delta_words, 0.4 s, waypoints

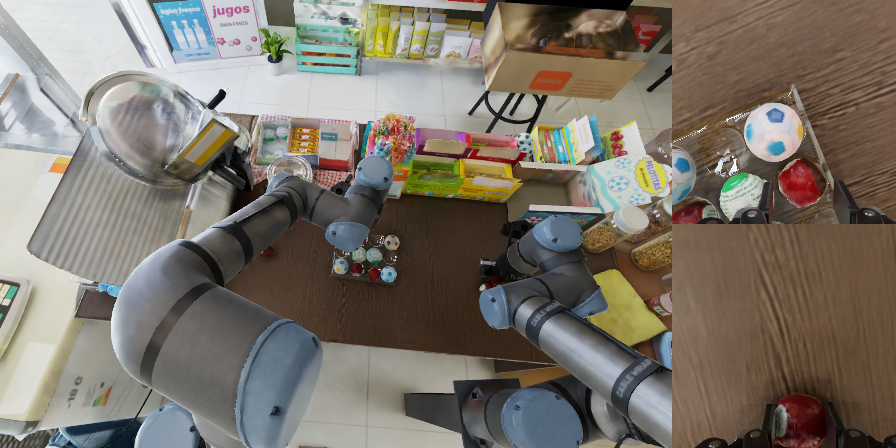R 443 919 277, 0 100 0, 96 0 -26, 36. L 85 894 396, -1 100 0, 50 0 87, 45. Camera 939, 1 90 43, 100 -2 0

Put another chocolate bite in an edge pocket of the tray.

R left 3 up 36 away 1 tipaway 0 close 18 L left 3 up 18 near 1 tipaway 0 close 1
